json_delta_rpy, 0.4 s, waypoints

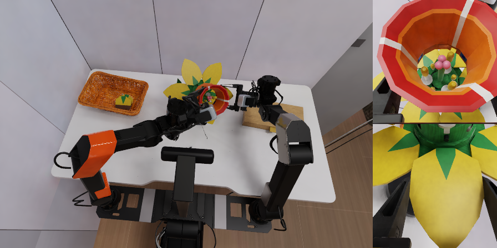R 403 -113 191, 17 98 -13, 74 -3 67, 73. L 306 -57 291, 77 -61 -20, -55 -47 -69, 78. Camera -106 -4 889, 46 2 -89, 8 -100 1

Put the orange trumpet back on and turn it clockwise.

{"right": {"position": {"x": -0.1, "y": -0.1, "z": 0.1}, "grip": 0.62}, "left": {"position": {"x": 8.4, "y": 4.4, "z": -10.8}, "rotation": {"roll": 0.0, "pitch": 0.0, "yaw": -0.6}, "grip": 0.62}}
